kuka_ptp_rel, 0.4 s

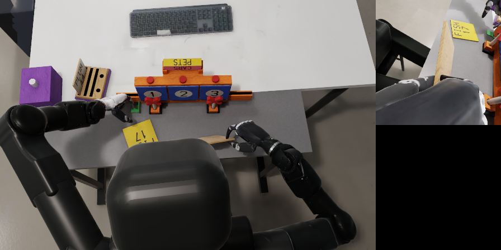R joints -7 -47 13 -28 -2 17 28, 332 -152 113, -11 79 -61, 92 31 24, 5, tips -21 99 164, -22 129 172, -27 102 120, -46 104 116, -64 103 111. L joints -96 43 -135 0 -64 6 15, 447 175 67, -27 -47 -84, 96 -7 -27, 55, tips -6 82 167, -6 152 177, 7 100 122, 26 105 118, 44 108 116. Camera 55 -34 1146, 31 1 -95, -2 -100 -2

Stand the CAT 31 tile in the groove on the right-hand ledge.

R: PTP_REL {A1 -26.96, A2 -16.64, A3 32.29, A4 4.60, A5 33.24, A6 7.52, A7 -17.42}
R: GRIP(0.0)
L: GRIP(59.8)
